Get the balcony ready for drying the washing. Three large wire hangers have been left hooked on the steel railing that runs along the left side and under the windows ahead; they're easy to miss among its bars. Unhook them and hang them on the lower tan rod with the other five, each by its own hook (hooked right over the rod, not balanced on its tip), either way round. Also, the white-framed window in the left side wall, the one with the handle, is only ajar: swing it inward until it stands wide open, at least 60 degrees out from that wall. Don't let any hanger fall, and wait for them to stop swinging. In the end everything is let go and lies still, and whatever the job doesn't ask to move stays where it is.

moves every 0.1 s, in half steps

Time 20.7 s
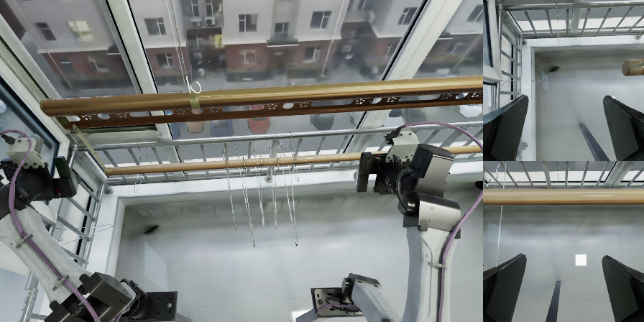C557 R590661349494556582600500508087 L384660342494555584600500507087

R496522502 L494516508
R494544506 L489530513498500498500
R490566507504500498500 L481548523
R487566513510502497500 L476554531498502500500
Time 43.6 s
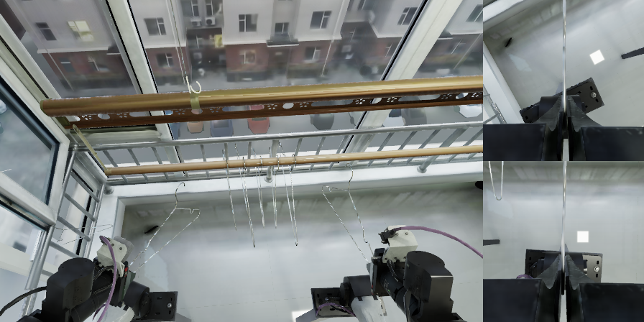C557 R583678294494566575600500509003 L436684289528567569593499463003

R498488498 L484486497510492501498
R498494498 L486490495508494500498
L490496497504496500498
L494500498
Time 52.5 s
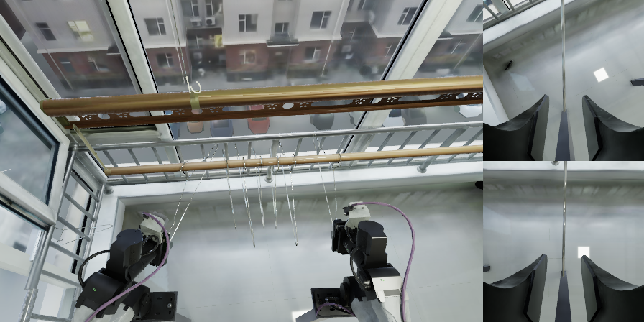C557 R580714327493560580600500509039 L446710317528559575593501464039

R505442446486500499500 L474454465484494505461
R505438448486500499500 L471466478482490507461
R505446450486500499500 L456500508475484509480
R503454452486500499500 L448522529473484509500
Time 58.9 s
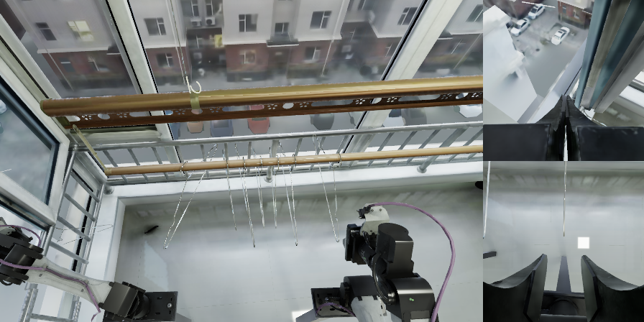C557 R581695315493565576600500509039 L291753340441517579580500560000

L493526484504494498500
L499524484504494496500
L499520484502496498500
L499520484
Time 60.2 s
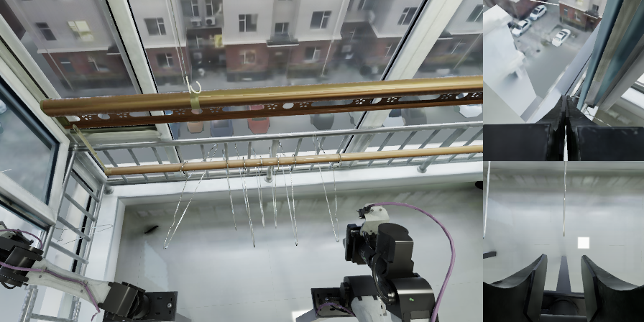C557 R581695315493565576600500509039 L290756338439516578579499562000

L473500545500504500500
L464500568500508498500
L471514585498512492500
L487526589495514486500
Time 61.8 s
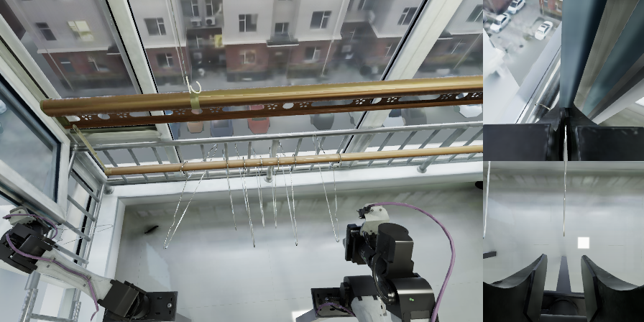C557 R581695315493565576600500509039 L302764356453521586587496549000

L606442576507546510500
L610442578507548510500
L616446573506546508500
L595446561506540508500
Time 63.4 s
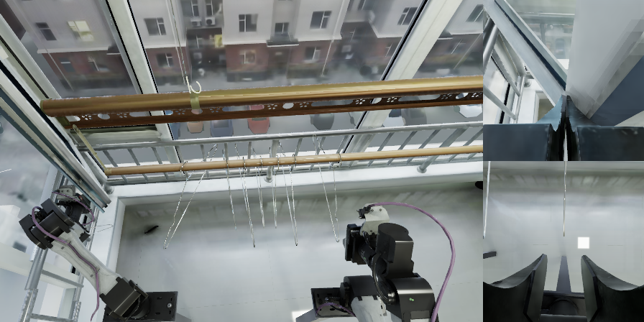C557 R581695315493565576600500509039 L343762382493518598600496508000

L591458565506538506500
L592458571506540504500
L594458577506540504500
L577460562504534504500
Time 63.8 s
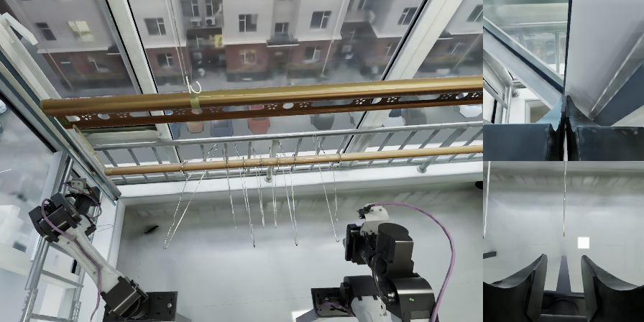C557 R581695315493565576600500509039 L353760390504517599600497497000

L580466567504536502500
L582472573502536502500
L584474579500538502500
L573484560498532500500
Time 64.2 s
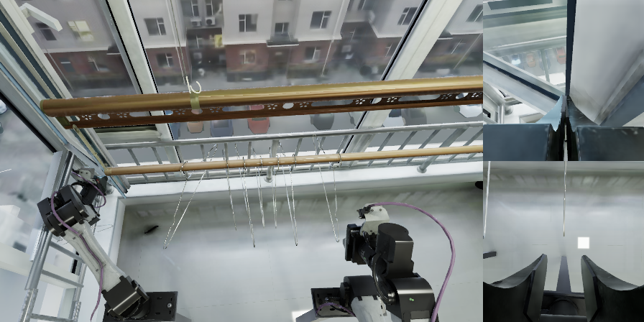C557 R581695315493565576600500509039 L360756401514513598599501486000

L579498556496532498500
L583512557492534494500
L588516567490536493500
L578524546488532493500
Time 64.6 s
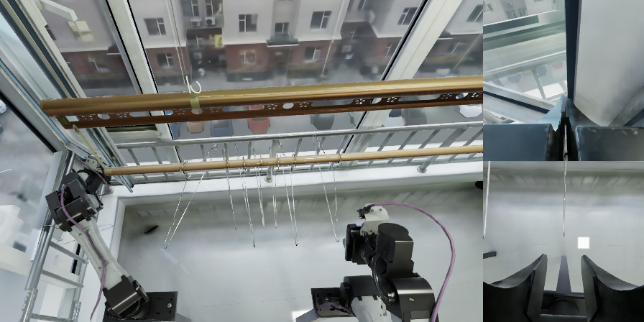C557 R581695315493565576600500509039 L365752412523511597597503477000

L584530545486534491500
L589530555488536493500
L590530567488538493500
L590528569488536493500
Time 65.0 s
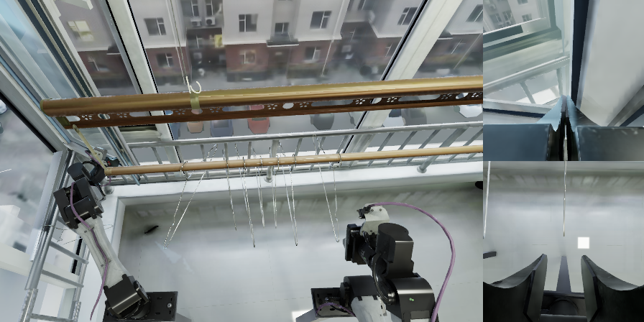C557 R581695315493565576600500509039 L370753421533511594594503466000

L590526569486534493500
L581526553486530493500
L572526536486528493500
L551530491486518493500
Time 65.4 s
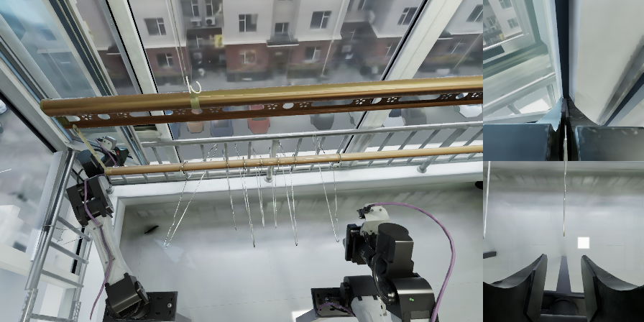C557 R581695315493565576600500509039 L378752432542511590590503457000

L525534455486506493500
L522538421486496493500
L525512411492490496500
L504466428502478504540
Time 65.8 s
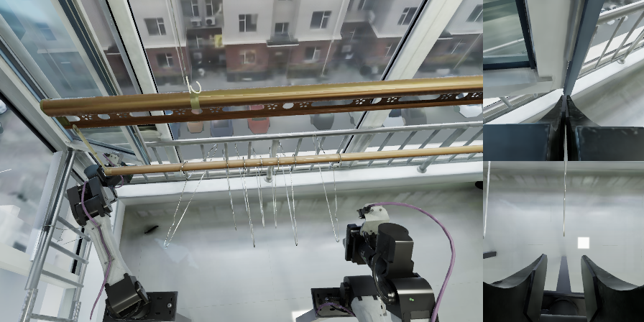C557 R581695315493565576600500509039 L384768417541521589591489461005

L473432450509468513540
L438436469507460516540
L419462475499456514540
L433474486497466510540
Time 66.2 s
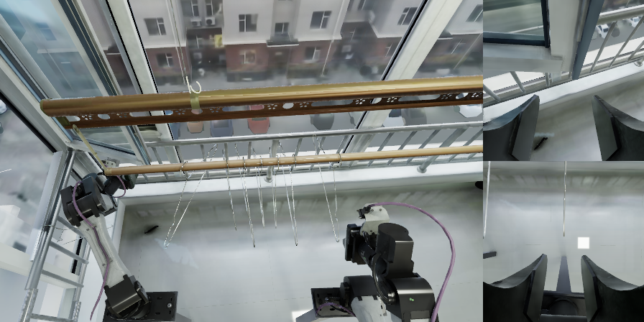C557 R581695315493565576600500509039 L379766410525523594597494475061

L435490480490464505526
L435498474486462503507
L449490481488470503500
L439494475486466501500
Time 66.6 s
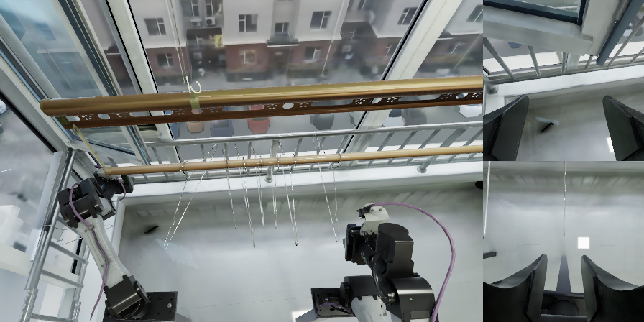C557 R581695315493565576600500509039 L370771406507531595600495495086

L434500468484460499500
L448498471486468497500
L444506465482464495500
L440512461480460493500
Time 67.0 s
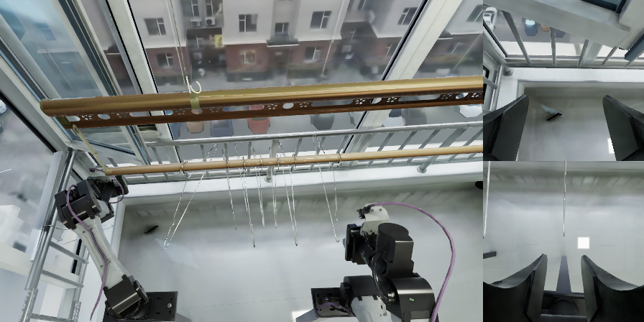C557 R581695315493565576600500509039 L361774401490536593599495512086

L454508467482468493500
L448514459482464493500
L445522453480460491500
L456518460484468493500
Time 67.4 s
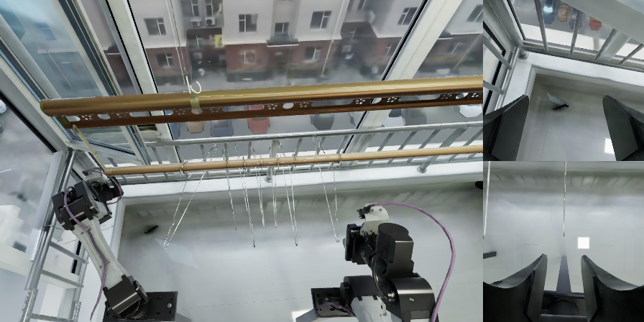C557 R581695315493565576600500509039 L353777397475542587595495530086

L453526451482464491500
L449534447481458489500
L462532456483466489500
L455540449483462489500
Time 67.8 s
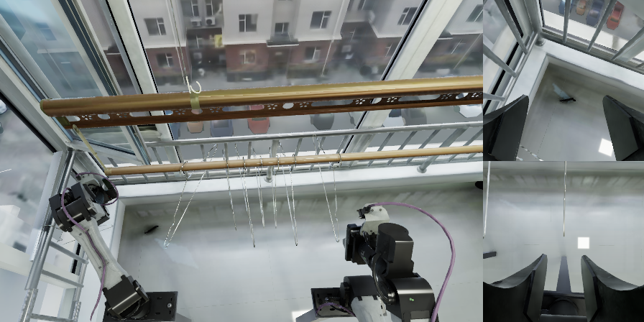C557 R581695315493565576600500509039 L346780391461547580589495546086

L449548445483458489500
L460542454485466489500
L457554444485462489500
L453558437485456487500
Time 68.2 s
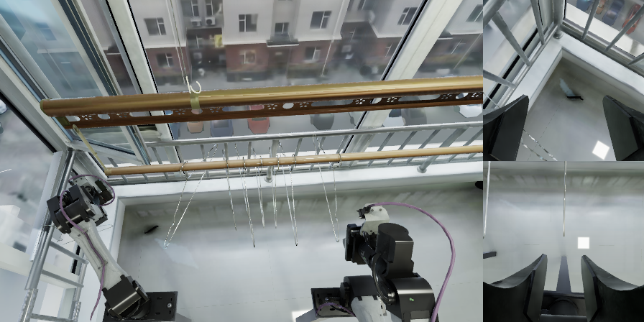C557 R581695315493565576600500509039 L338783386449550570579495561086

L465550450487464489500
L461552442487460489500
L455552437486456491500
L467544448486464491500
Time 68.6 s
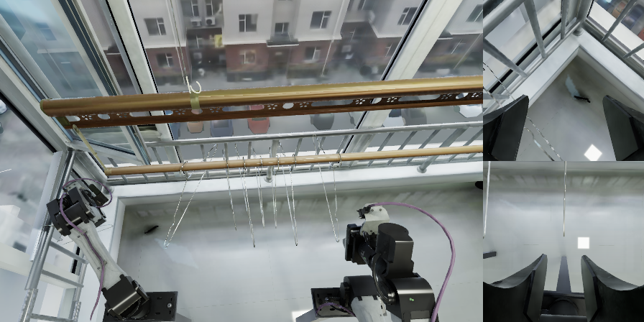C557 R581695315493565576600500509039 L331788381439552560568495573086

L461550440486460491500
L458552434486454491500
L467546446488464491500
L466550434488460491500
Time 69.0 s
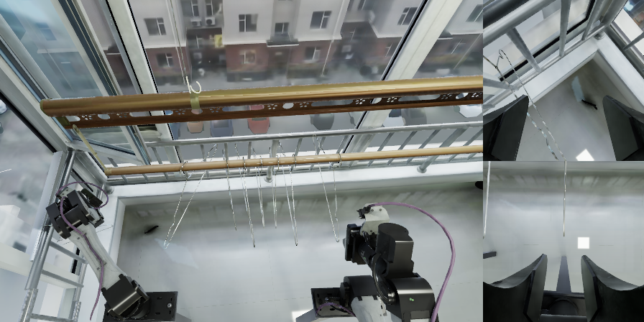C557 R581695315493564576600500509039 L323793374428554545551496586086

L462552428488454493500
L471544442490464495500
L473546438488462495500
L475544439488464495500
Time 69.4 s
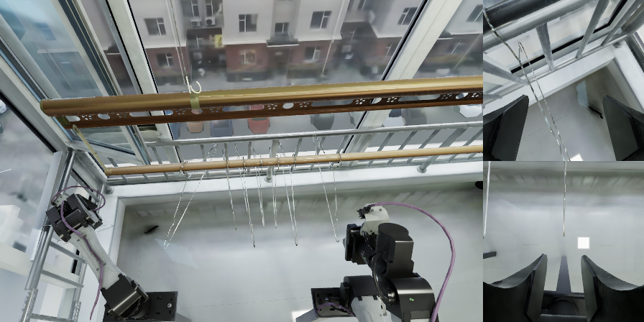C557 R581695315493564576600500509039 L318797369422553533537497593086

L473540442490464495500
L477538441490466495500
L483536443488470495500
L489534449488474495500
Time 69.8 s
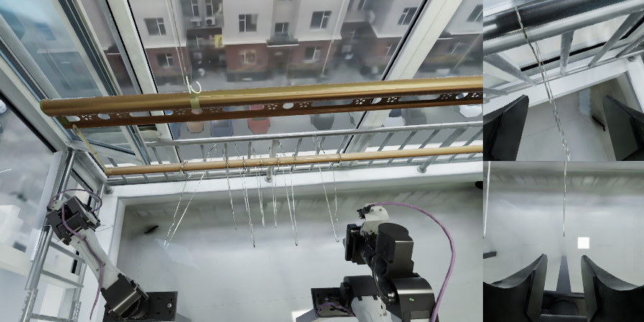C557 R581695315493564576600500509039 L312800363416552519521497598086

L494532458488478495500
L500528462490482493500
L500528462490484493500
L500526462490484493500
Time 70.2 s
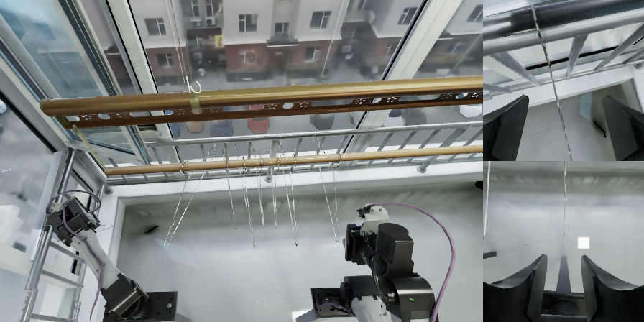C557 R581695315493564576600500509039 L310801360415551513514497599086

L498528462488484495500
L500528464488486493500
L504526468488490493500
L508522472488492491500
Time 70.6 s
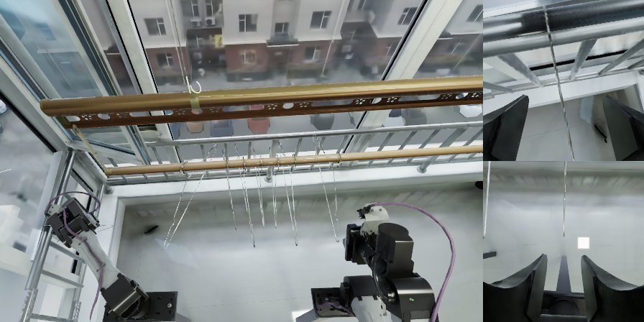C557 R581695315493564576600500509039 L308802359414550509509498600086

L509520474488494493500
L509520476490496493500
L511520479490496493500
L511520479490496493500
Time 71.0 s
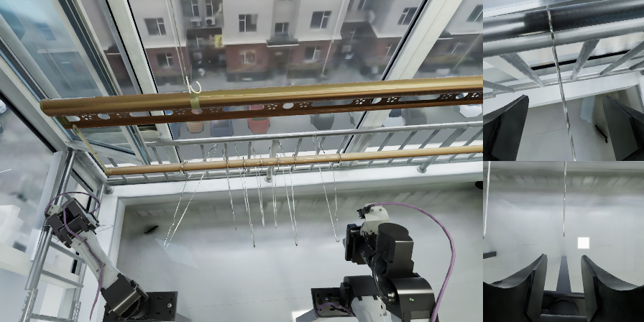C557 R581695315493564576600500509039 L308803358414551508508498600086

L511518481490496493500
L509514484492498494500
L505508490496498496500
L502504496
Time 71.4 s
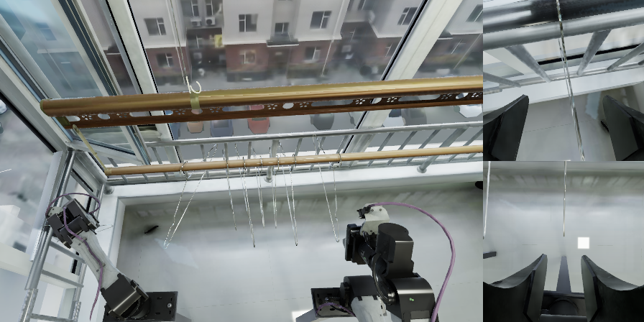C557 R581695315493564576600500509039 L309805356415553505507502600086

hold
hold
hold
hold
L476510501500500500461
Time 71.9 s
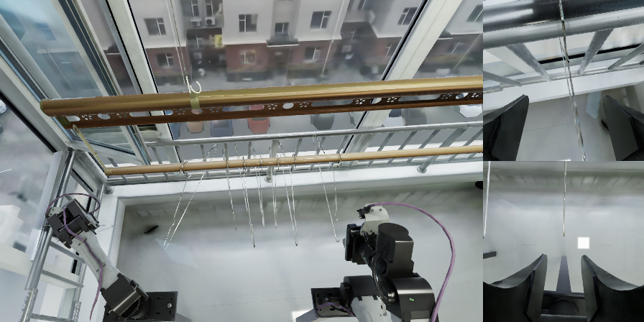C557 R581695315493564576600500509039 L310805355416553504506502600086

L452522499500500500461
L434532496500500500476
L434540492
L452540495494506494500
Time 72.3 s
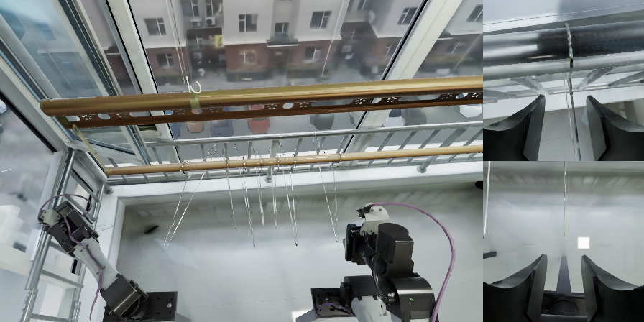C557 R581695315493564576600500509039 L297809355413550502501498600048

L470538502492510492500
L494528508492512492500
L505518510492512492500
L510512509492510492460
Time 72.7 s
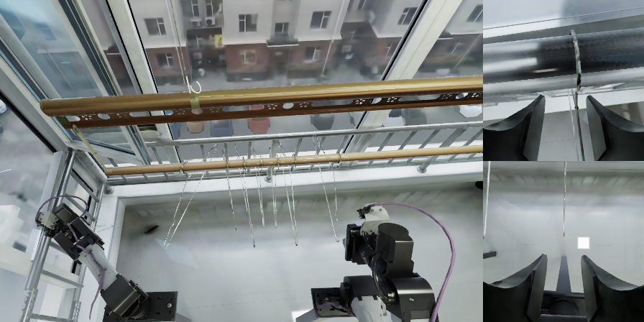C557 R581695315493564576600500509039 L295813354414552501501500600040

L505504512496510496460
L501500514498510498469
L503500510498510498493
L501500510498508498500
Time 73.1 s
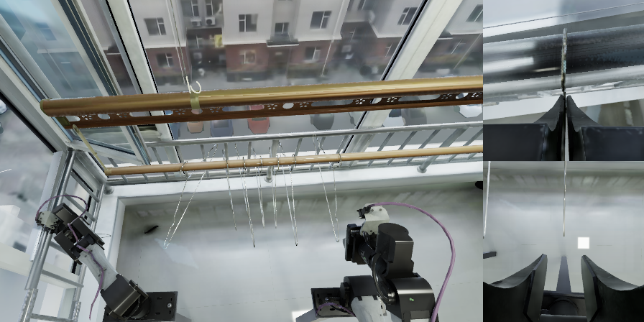C557 R581695315493564576600500509039 L295813354415553501502501600003

L504500508498506498500
L502500508
L502490508
L502480508
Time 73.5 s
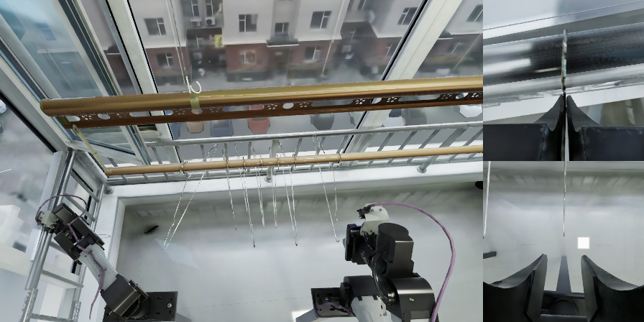C557 R581695315493564576600500509039 L295813354415553502504502600003

L502466504
L502450504
L500438508
L497426514
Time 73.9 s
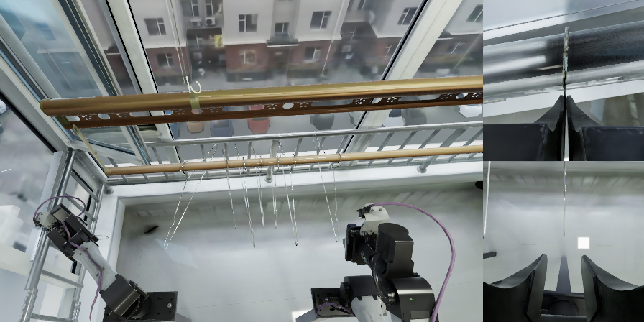C557 R581695315493564576600500509039 L296811352417556502505504600003

L507422520506500506498
L517418523508500508498
L523426527507500510498
L524438531507500510498
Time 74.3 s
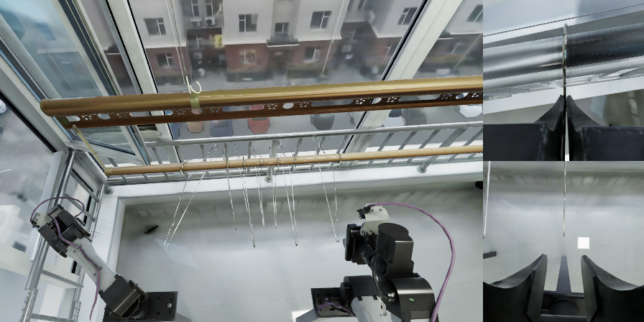C557 R581695315493564576600500509039 L299805348417556502505504600003

L530446540505500510498
L536456544506502506498
L536466538506502504498
L531476524
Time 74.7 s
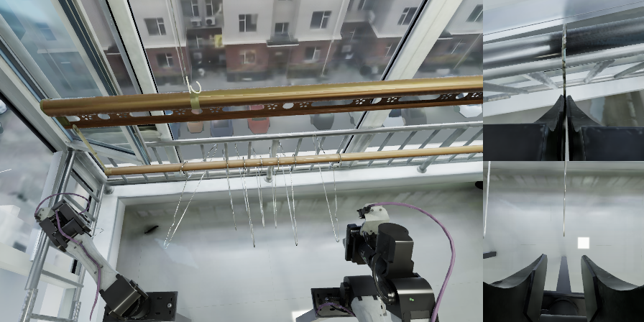C557 R581695315493564576600500509039 L302801352415553503506504600003

L525478513506498500498
L522476509506496500498
L514474509506496500498
L503470512508494502498
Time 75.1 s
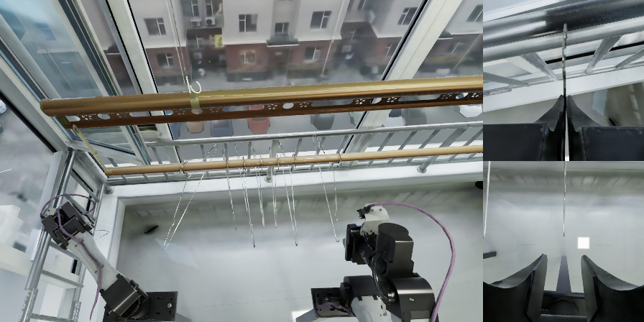C557 R581695315493564576600500509039 L308804352417556503508506599003

L489460515510494507498
L485454517512494509498
L485454517512494509498
L485454517512494509498
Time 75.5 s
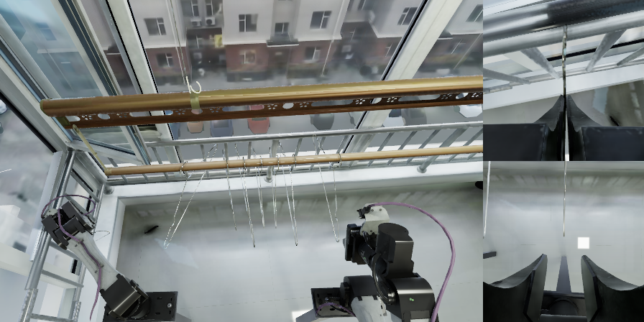C557 R581695315493564576600500509039 L309804351418557503508506600003

L481454519510494509498
L479454521510494509498
L483466515508496508498
L490484503502496504498
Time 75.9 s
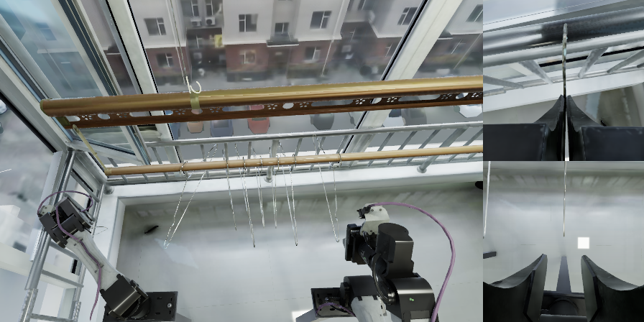C557 R581695315493564576600500509039 L306798355416554505506501600003

L496500496
L498504492
L500504494
L500506496
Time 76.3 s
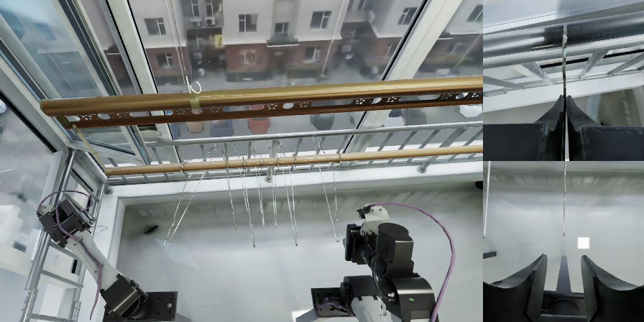C557 R581695315493564576600500509039 L306798354416554503505502600003

L500506498
L500506498
L500506498
L500504498
L500506498
L500504498
L502506498
L502508496
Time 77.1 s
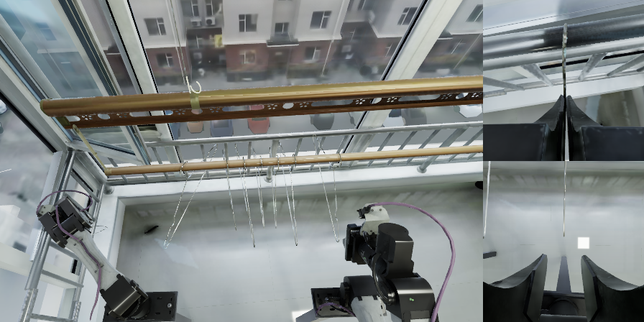C557 R581695315493564576600500509039 L306797354415553503505502600003

L504508496
L504508496
L504508496
L504508496
L526482493496508494498
L547454491495516488498
L571418486491524481498
L568370506497532484498
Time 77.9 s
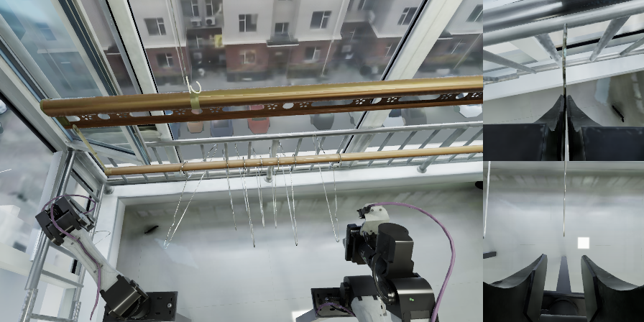C557 R581695315493564576600500509039 L316796347421562503510508599003

L565342520501536488498
L575348520501540486498
L594372507497542484498
L607394492491542479498
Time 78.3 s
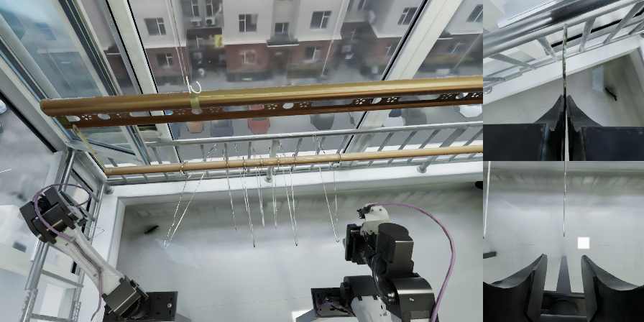C557 R581695315493564576600500509039 L325771349425565515525507597003

L613402482489542477498
L613400482491544479498
L615396480493544482498
L617398478493544484498
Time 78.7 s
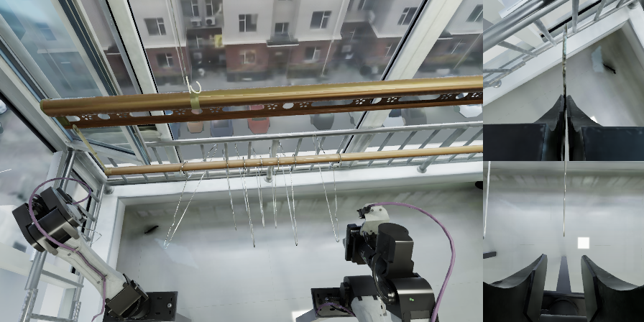C557 R581695315493564576600500509039 L339753345433570524541508591003

L621404477493546484498
L624410473491546483498
L628414467491546483498
L632418463491546483498
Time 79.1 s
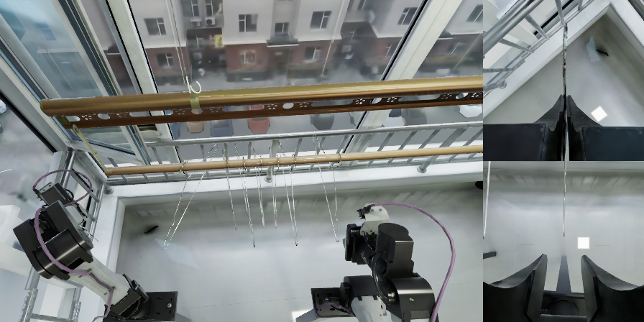C557 R581695315493564576600500509039 L354735343440571536557507582003

L634422459491548485498
L637428455493548486498
L639434454493548488498
L641438452493548488498
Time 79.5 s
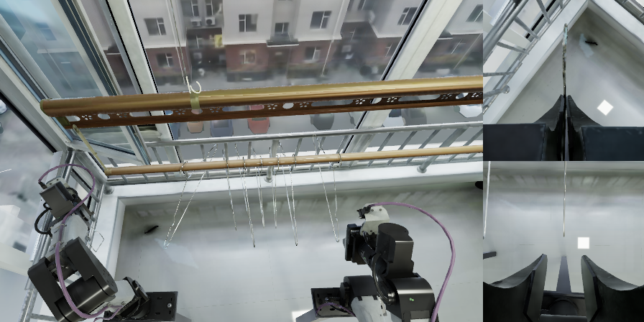C557 R581695315493564576600500509039 L368719339446570547570507571003

L643440452495550488498
L643442450495550488498
L645448450497550490498
L645448454498550492498
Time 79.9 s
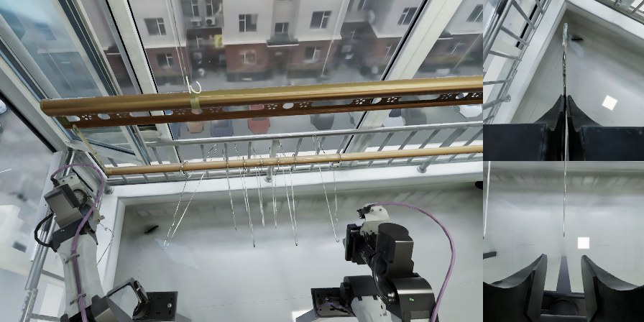C557 R581695315493564576600500509039 L388702334458567561585506552003

L644442462504552494498
L640434470510550495498
L631430483518548497498
L623434493522546497498
